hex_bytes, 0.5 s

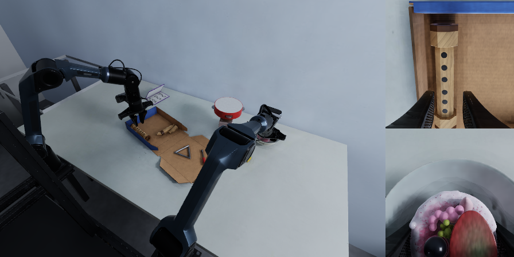R 326 610 633, 33 80 51, 84 0 -55, 58. L -252 583 690, -4 100 -1, 71 4 70, 25. Camera 657, 0 67 74, 100 0 0

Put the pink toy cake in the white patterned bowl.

7ED80381580080080085D800800800800800800BEE
